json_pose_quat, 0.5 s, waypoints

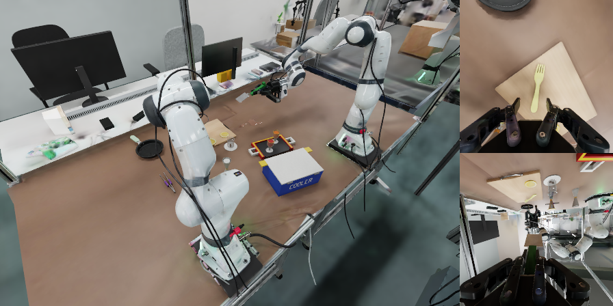R 507 -162 277, 22 98 -1, -97 22 8, 20. L 602 234 75, -3 -19 -98, 78 -62 10, 62. Camera -352 753 964, 55 -46 -70, -64 -77 0
{"right": {"position": [0.507, -0.162, 0.277], "rotation": [0.533, -0.421, 0.571, 0.461], "gripper": 0.020}, "left": {"position": [0.602, 0.234, 0.075], "rotation": [0.081, 0.899, 0.426, -0.057], "gripper": 0.062}}

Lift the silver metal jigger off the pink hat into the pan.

{"right": {"position": [0.507, -0.162, 0.276], "rotation": [0.533, -0.422, 0.570, 0.462], "gripper": 0.000}, "left": {"position": [0.544, 0.266, 0.104], "rotation": [0.203, 0.832, 0.460, -0.235]}}
